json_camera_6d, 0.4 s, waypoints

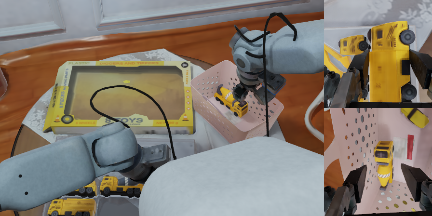R 255 -37 1176, 12 32 94, -73 67 -13, 49. L 37 236 1019, 46 53 71, -3 81 -58, 49. Camera 1043, 0 -62 -79
{"right": {"position": [0.255, -0.037, 1.176], "rotation": [0.673, 0.669, -0.315, -0.729, 0.671, -0.135], "gripper": 0.049}, "left": {"position": [0.037, 0.236, 1.019], "rotation": [0.888, -0.241, -0.392, -0.035, 0.814, -0.579], "gripper": 0.049}}

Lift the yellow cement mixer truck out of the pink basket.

{"right": {"position": [0.259, -0.031, 1.193], "rotation": [0.663, 0.675, -0.324, -0.738, 0.661, -0.136], "gripper": 0.049}, "left": {"position": [0.037, 0.241, 1.023], "rotation": [0.884, -0.262, -0.387, -0.028, 0.796, -0.604], "gripper": 0.005}}
